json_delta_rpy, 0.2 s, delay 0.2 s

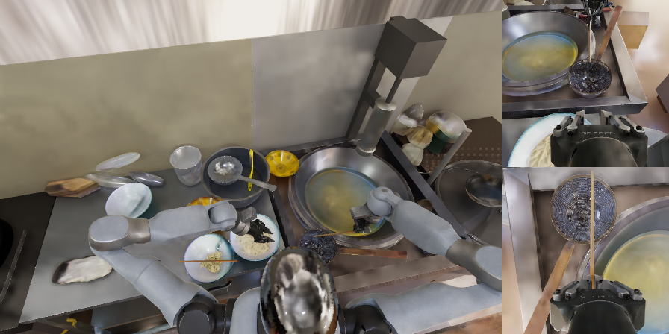R 418 -364 173, 10 2 -100, 98 17 10, 7. L 351 11 226, 11 -64 -76, -98 -18 1, 32. Camera -118 74 1267, 63 3 -77, 4 -100 -1

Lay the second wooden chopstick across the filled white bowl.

{"right": {"position": {"x": -11.9, "y": 53.6, "z": 6.3}, "rotation": {"roll": -0.2, "pitch": -0.3, "yaw": -0.8}, "grip": 0.00}, "left": {"position": {"x": 7.9, "y": -34.9, "z": -12.3}, "rotation": {"roll": 0.1, "pitch": -0.1, "yaw": 0.0}}}
